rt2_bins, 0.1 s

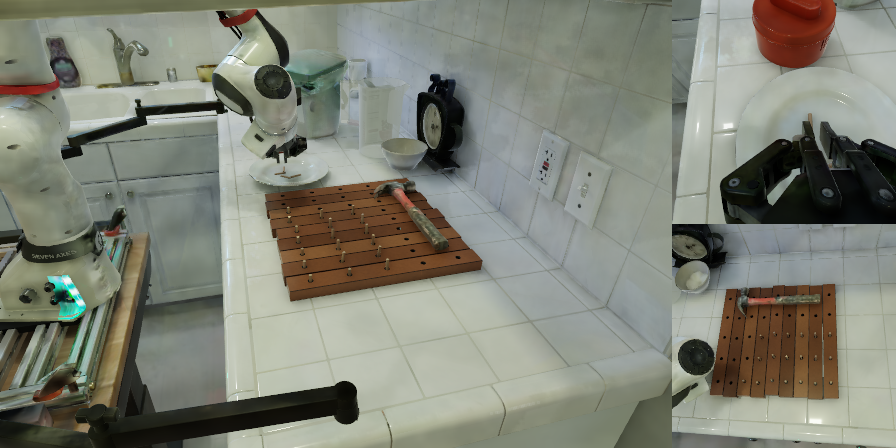R 446 275 56, 8 68 -73, 99 -11 1, 15. Camera 344 -796 500, 19 83 -52, 97 -23 0

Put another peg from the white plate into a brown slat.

0 128 129 126 128 129 129 213
